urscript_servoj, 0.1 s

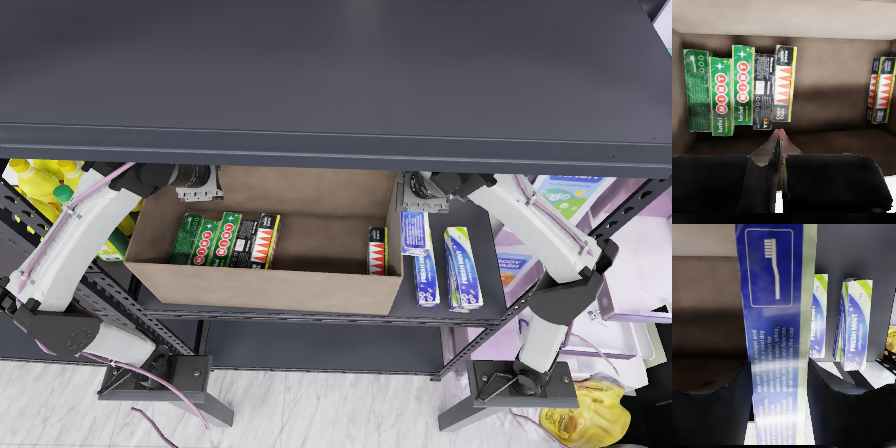R joints 52 106 127 -88 25 49, 266 -136 283, 55 2 -83, -2 -100 -4, 44. L joints -32 83 104 -75 -11 -30, 273 242 300, 58 -15 -80, -4 -99 16, 0. Camera -199 16 948, 53 0 -85, 1 -100 1
servoj([0.9149, 1.8501, 2.2251, -1.5403, 0.4424, 0.8489]) # right
rq_move(127) # right
servoj([-0.5667, 1.4567, 1.8106, -1.3071, -0.1847, -0.5242]) # left
rq_move(255) # left

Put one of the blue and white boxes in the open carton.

servoj([0.9804, 1.9942, 2.3835, -1.4824, 0.3796, 0.9509]) # right
rq_move(197) # right
rq_move(254) # left
